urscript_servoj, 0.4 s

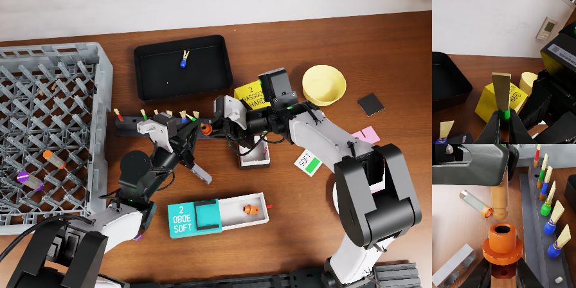R joints 16 107 65 -16 -55 -50, 358 -2 127, 7 88 -48, 100 -9 -2, 19. L joints -22 91 23 63 17 -22, 356 41 183, 76 -65 -7, -57 -71 40, 8. Camera 21 11 915, 36 -2 -93, -8 -100 -1
servoj([0.2751, 1.8659, 1.1362, -0.2713, -0.9617, -0.8731]) # right
rq_move(203) # right
servoj([-0.3912, 1.5799, 0.4080, 1.1047, 0.2992, -0.3761]) # left
rq_move(234) # left

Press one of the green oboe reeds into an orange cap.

rq_move(214) # right
servoj([-0.3913, 1.5881, 0.4119, 1.0919, 0.2924, -0.3767]) # left
rq_move(249) # left
